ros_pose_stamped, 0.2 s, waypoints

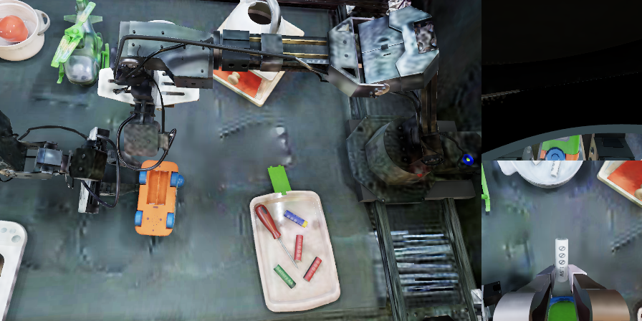R 72 26 124, 18 -10 -98, -9 -99 9, 13. L -36 59 14, -4 -91 -41, 98 -11 16, 22. Camera -253 3 713, 33 -18 -92, -7 -98 17
right_pose: {position: {x: 0.0724, y: 0.0260, z: 0.1242}, orientation: {x: 0.994, y: -0.042, z: 0.092, w: 0.049}}
right_gripper: {position: 0.0125}
left_pose: {position: {x: -0.0355, y: 0.0588, z: 0.0140}, orientation: {x: 0.654, y: 0.528, z: -0.357, w: 0.407}}
left_gripper: {position: 0.0217}

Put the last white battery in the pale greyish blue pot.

right_pose: {position: {x: 0.1078, y: 0.0276, z: 0.1410}, orientation: {x: 0.997, y: -0.035, z: 0.070, w: 0.022}}
right_gripper: {position: 0.0000}
left_pose: {position: {x: -0.0355, y: 0.0588, z: 0.0140}, orientation: {x: 0.654, y: 0.528, z: -0.358, w: 0.407}}
left_gripper: {position: 0.0000}
